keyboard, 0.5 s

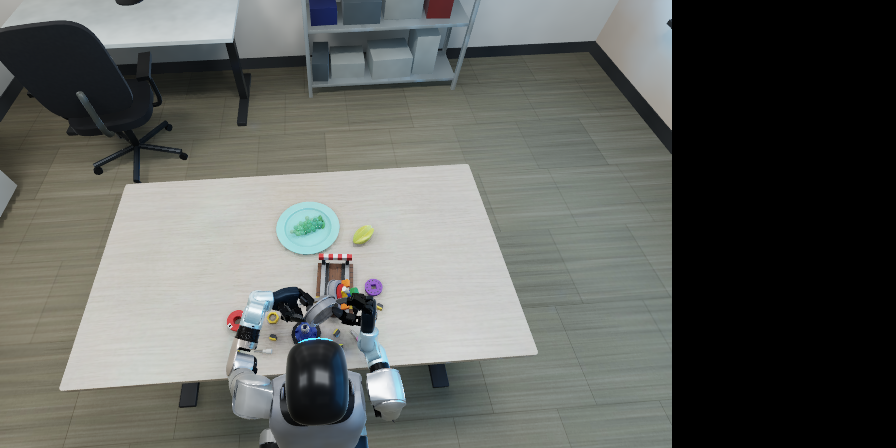R -8 986 398, -93 -36 -8, 30 -87 40, 26, tips -54 66 112, -51 99 120, -62 49 36. L -95 1010 371, 62 -16 -77, 78 24 58, 16, tips 1 70 122, 1 95 129, 42 42 54. Camera 1215, -1 83 56, 100 1 0

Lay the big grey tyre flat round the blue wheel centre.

R> a13 r4 s1 x3 L> x16
